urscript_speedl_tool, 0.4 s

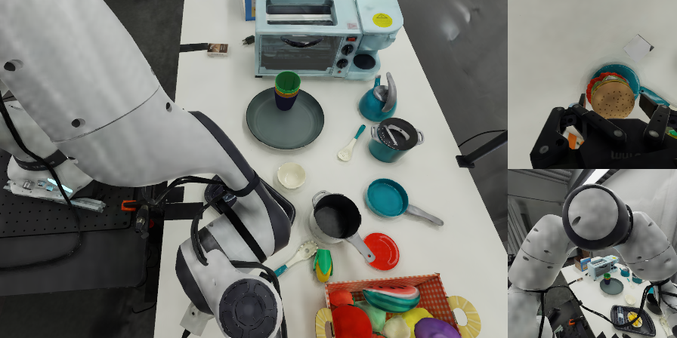R -2 700 -2, 1 100 0, 43 -1 90, 88. Camera 747, 0 89 45, 100 0 0

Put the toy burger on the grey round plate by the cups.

speedl(in_tool([0.000, 0.001, -0.001, 0.02, 0.01, 0.01]), a=5)
rq_move(158)
